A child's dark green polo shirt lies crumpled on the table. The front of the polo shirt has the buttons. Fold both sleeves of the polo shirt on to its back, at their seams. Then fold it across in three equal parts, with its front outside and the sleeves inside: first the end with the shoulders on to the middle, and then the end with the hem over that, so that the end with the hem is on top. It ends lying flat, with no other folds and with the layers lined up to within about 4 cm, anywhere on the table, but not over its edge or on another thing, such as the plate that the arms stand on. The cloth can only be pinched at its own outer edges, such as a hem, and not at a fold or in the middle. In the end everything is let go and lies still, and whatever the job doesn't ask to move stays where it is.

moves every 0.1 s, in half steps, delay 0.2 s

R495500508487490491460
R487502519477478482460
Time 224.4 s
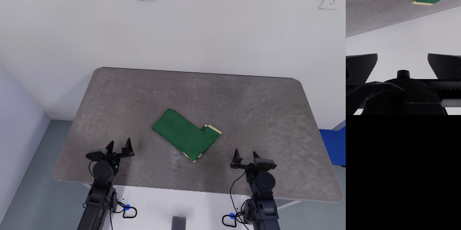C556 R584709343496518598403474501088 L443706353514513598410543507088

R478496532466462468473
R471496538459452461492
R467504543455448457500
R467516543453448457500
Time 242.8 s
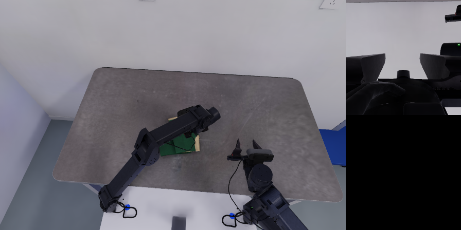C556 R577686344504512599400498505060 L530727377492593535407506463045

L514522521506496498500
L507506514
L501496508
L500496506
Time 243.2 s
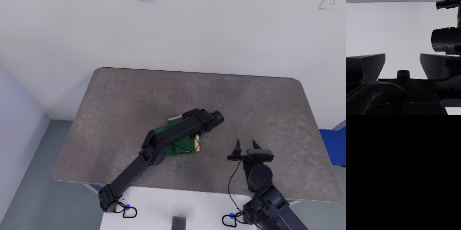C556 R577686344504512599400498505060 L533733381490592538408506462045

L500498506
L500496506
L500498504
L500498504
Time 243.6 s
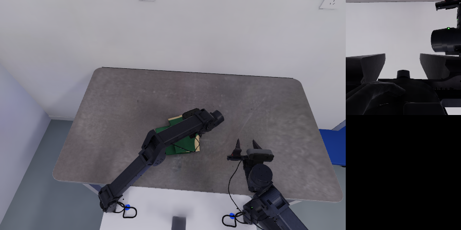C556 R577686344504512599400498505060 L533733381491592538408507461045

hold
hold
hold
hold
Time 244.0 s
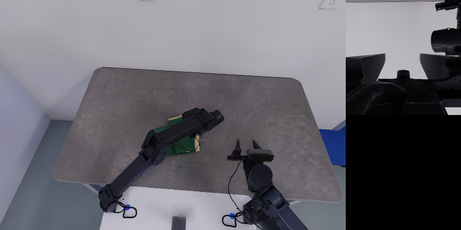C556 R577686344504512599400498505060 L533733382491592539408507461045

L500504504489502491500
L501508508479506483500
L501510510470508476500
L503506508470508474500
L508506503470510474500
L510508501470512474500
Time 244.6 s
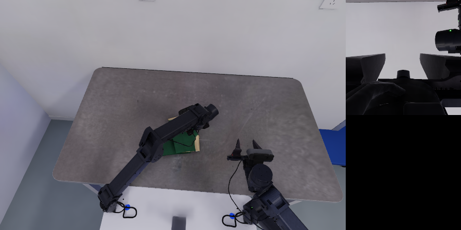C556 R577686344504512599400498505060 L531734384501596527409512460045

L506508496479510485500
L503512490488506495500
L507514485494506498500
L507512489496504498500
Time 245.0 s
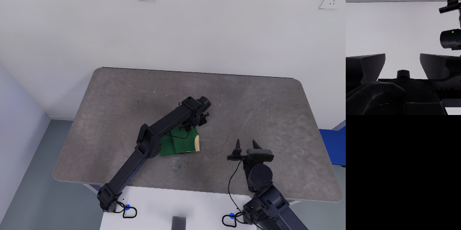C556 R577686344504512599400498505060 L532735387513598514410518460045

L507512491
L507512491
L505510492
L500500500500500500500
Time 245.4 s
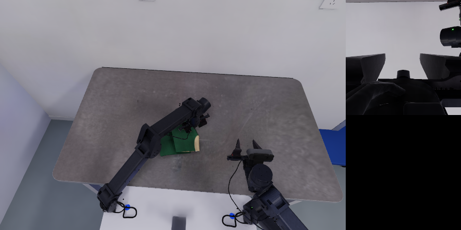C556 R577686344504512599400498505060 L532737386514598513410518461045

L500500500
hold
L500504498
L500504496
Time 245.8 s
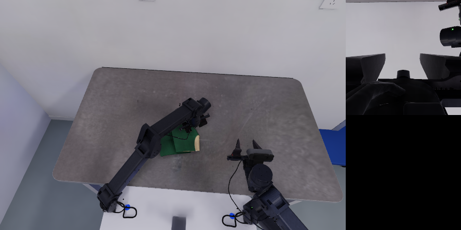C556 R577686344504512599400498505060 L533737386514598514410518461045

L498502496
hold
hold
hold
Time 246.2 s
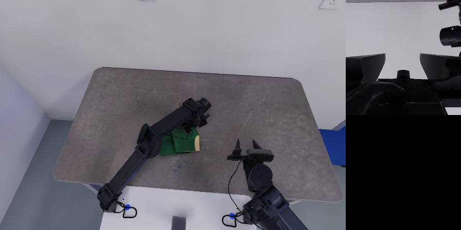C556 R577686344504512599400498505060 L532738386514598514410518461045

hold
hold
hold
hold
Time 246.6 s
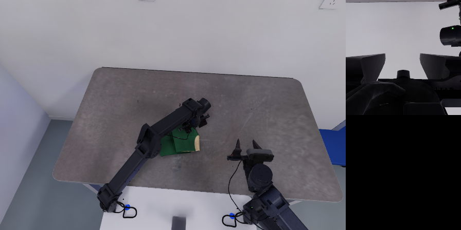C556 R577686344504512599400498505060 L532738386513598513410518461045

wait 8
L502500502500500500486
L504498502500500500486
L506506504500500500480
L506516502500500500487
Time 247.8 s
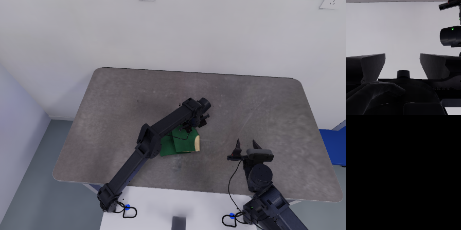C556 R577686344504512599400498505060 L532737386514598514410518461036

L504518500500500500474
L504512502500500500479
L504504502500500500489
L502504500500500500489
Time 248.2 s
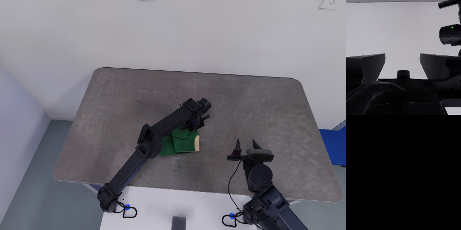C556 R577686344504512599400498505060 L533739386514598513410518461012

L502506498500500500489
L502506500
hold
hold
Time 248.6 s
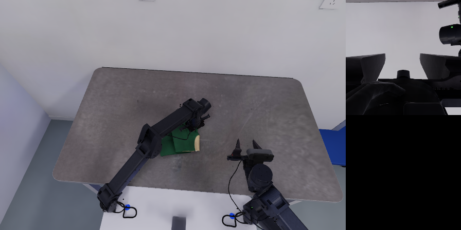C556 R577686344504512599400498505060 L533739387514598513410518461012

hold
L498486498501500492490
L494468498503498484490
L488438501508496469490
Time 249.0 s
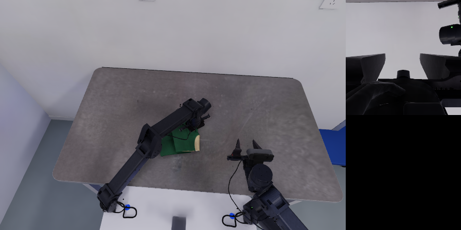C556 R577686344504512599400498505060 L533739386515598513410519461012

L484412507513492459490
L483400509519490455490
L482402507519490457490
L478408506521490458490
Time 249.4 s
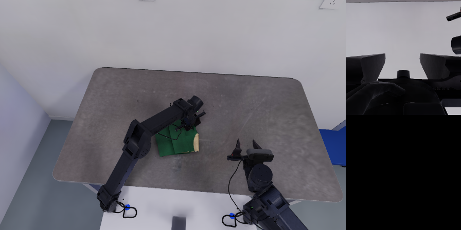C556 R577686344504512599400498505060 L529728385531593518416536459012

L474408506523488460490
L470406506527484462490
L470406504529482464490
L468404504528482466490
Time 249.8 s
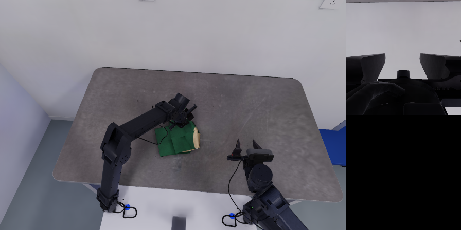C556 R577686344504512599400498505060 L523713384550581532431559459012

L467404508528480470490
L465402509528478474490
L464402507528478476490
L468410506526478478490
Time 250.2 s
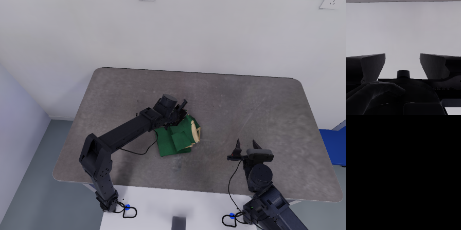C556 R577686344504512599400498505060 L517697383559564550448577463012

L470418506523480482490
L478434506519484487490
L482446503515488489490
L490466503509492491490
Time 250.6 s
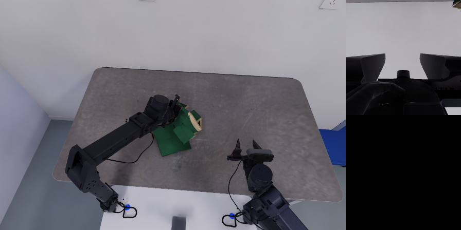C556 R577686344504512599400498505060 L510682384558548566462587469012

L496478502506496496490
L500484502506498498490
L500484502
L498484502
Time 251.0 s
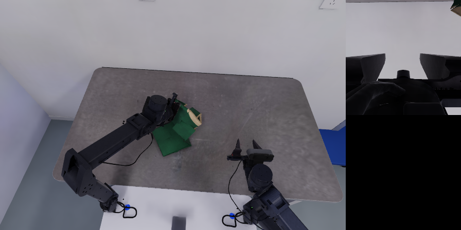C556 R577686344504512599400498505060 L509679384557545569465589470012

L498486502
L498488502
L500492502
hold
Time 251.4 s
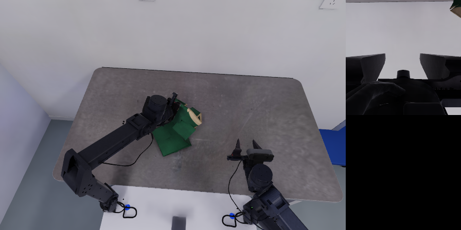C556 R577686344504512599400498505060 L509678384557544570466589471011

hold
hold
hold
L494482500506496500490
L488466501510492499490
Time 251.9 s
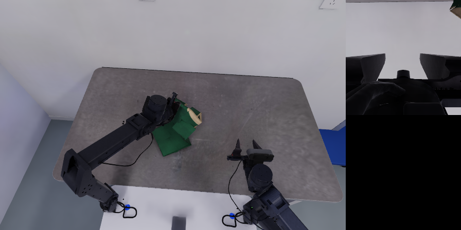C556 R577686344504512599400498505060 L509678384556544570466590472011

L478440502518486501490
L472426502524482504490
L466418502527478506490
L466420504525476506490
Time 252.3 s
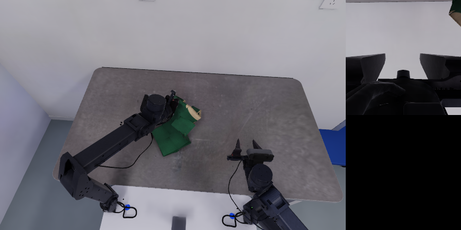C556 R577686344504512599400498505060 L507670384552537577467592478011

L466422504521474509490
L464424503519474511490
L464424501517472511490
L464424501517472511490
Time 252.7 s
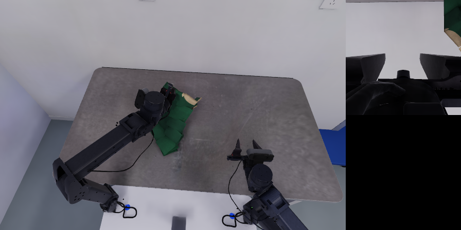C556 R577686344504512599400498505060 L501653385538525589466593488011

L464426503515470513490
L466430502513470517490
L470438502509472517490
L472446502507474516490
